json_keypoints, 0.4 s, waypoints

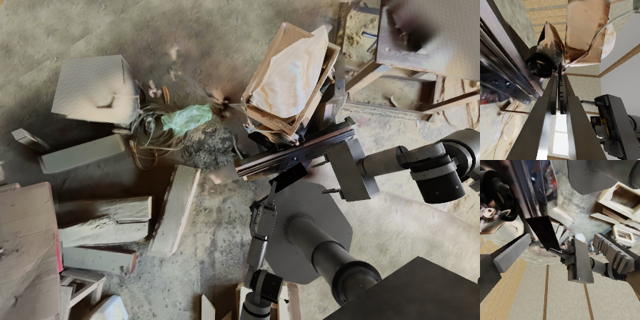R 372 -75 1274, 5 46 -88, -98 21 6, 73. L 422 47 1206, 66 -74 -9, 10 -3 99, 3. Camera 524 109 2029, 3 -2 -100, -54 -84 0
{"right": {"points": [366.4, -130.2, 1379.9, 417.5, -84.3, 1271.1, 326.9, -64.8, 1276.4]}, "left": {"points": [342.6, 135.8, 1217.5, 423.4, 46.4, 1218.1, 421.0, 47.1, 1194.8]}}

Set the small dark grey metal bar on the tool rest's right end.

{"right": {"points": [365.7, -129.8, 1379.9, 416.3, -84.4, 1271.0, 327.3, -64.7, 1276.1]}, "left": {"points": [328.0, 95.0, 1256.3, 393.3, -6.1, 1260.9, 392.1, -5.8, 1240.9]}}
